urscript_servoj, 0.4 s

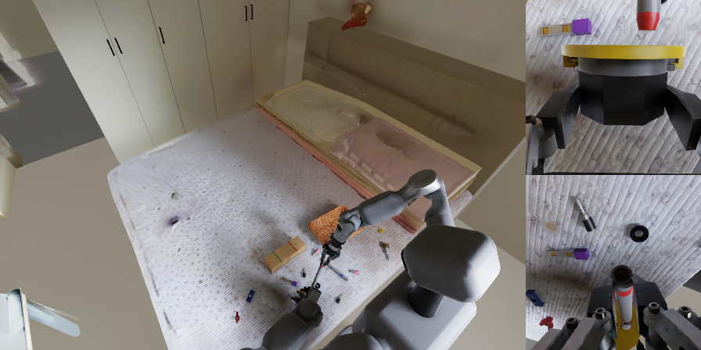R joints 38 42 -105 105 -151 5 34, 379 -98 160, -4 42 -91, -87 -46 -18, 17. L joints -2 -34 82 -126 -60 37 -27, 312 85 115, 35 -33 -88, -87 -46 -17, 64. Camera 41 520 1495, 56 -40 -73, -58 -81 0
servoj([0.6714, 0.7404, -1.8268, 1.8337, -2.6371, 0.0821, 0.5912]) # right
rq_move(205) # right
servoj([-0.0292, -0.6004, 1.4363, -2.1928, -1.0551, 0.6407, -0.4728]) # left
rq_move(70) # left

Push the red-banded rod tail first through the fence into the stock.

servoj([0.6925, 0.7759, -1.8597, 1.8397, -2.6060, 0.0866, 0.5585]) # right
rq_move(255) # right
servoj([-0.1198, -0.6244, 1.5391, -2.1911, -1.1040, 0.5903, -0.5044]) # left
rq_move(126) # left
